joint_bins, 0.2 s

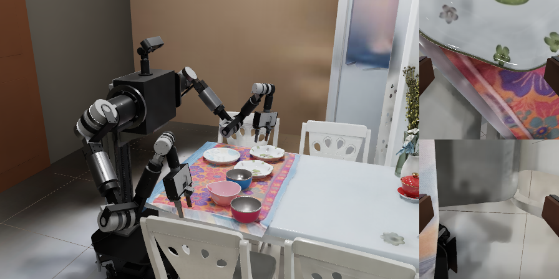R joints 134 -64 -88 -114 37 144 15, 403 -472 65, 21 1 -98, 0 -100 -1, 74. L joints -132 -90 113 -99 -35 139 -11, 513 364 80, -12 -9 -99, -53 -83 14, 74. Camera 940 -1681 836, -32 88 -34, 94 34 0

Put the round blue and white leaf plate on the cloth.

128 128 128 128 128 128 128 255 119 127 147 145 89 115 143 255
